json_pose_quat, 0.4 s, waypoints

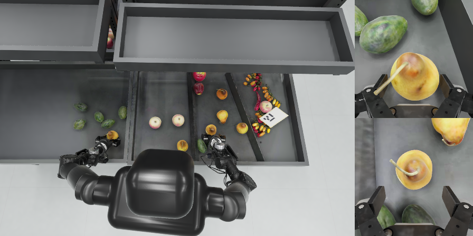R 390 -258 75, 53 3 -85, 4 -100 -1, 87. L 303 404 30, 58 -4 -81, -7 -100 0, 86. Camera 44 -46 1406, 31 2 -95, 11 -99 2
{"right": {"position": [0.390, -0.258, 0.075], "rotation": [0.009, -0.961, -0.020, -0.275], "gripper": 0.087}, "left": {"position": [0.303, 0.404, 0.030], "rotation": [0.011, 0.951, -0.033, 0.307], "gripper": 0.086}}

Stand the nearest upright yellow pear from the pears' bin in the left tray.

{"right": {"position": [0.417, -0.257, 0.038], "rotation": [0.007, -0.960, -0.019, -0.278]}, "left": {"gripper": 0.087}}
